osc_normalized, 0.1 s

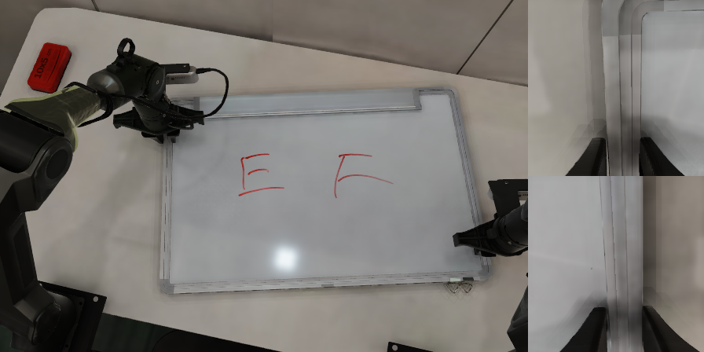R 277 -408 30, -2 1 -100, 25 -97 -1, 18. L 374 216 22, -1 0 -100, 25 -97 0, 18. Camera 6 -56 923, 34 7 -94, 21 -98 0

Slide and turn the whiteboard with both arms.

[0.047, -0.071, 0.000, -0.006, 0.000, 0.046, 0.89, -0.065, -0.065, 0.000, 0.001, 0.002, 0.043, 0.78]
